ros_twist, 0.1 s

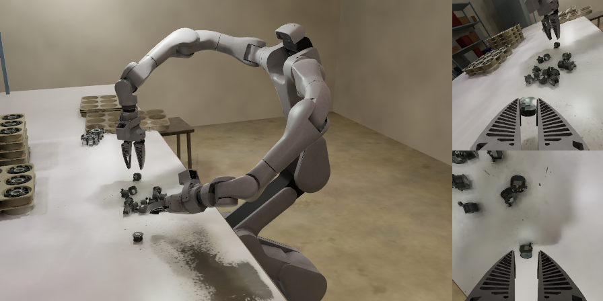R 424 -219 69, -4 -2 -100, 81 -58 -2, 46. L 441 219 81, 44 -77 -46, -88 -29 -37, 32. Base. Camera 746 1665 820, -34 -88 -34, -93 36 0

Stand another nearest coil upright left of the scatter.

right_twist: {linear: {x: 0.014, y: 0.026, z: 0.010}, angular: {x: -0.37, y: 0.17, z: 0.01}}
right_gripper: {position: 0.045}
left_twist: {linear: {x: 0.043, y: 0.129, z: -0.053}, angular: {x: -0.89, y: 0.76, z: 0.60}}
left_gripper: {position: 0.018}
cmd_vel: {linear: {x: 0.000, y: 0.000}, angular: {z: 0.00}}
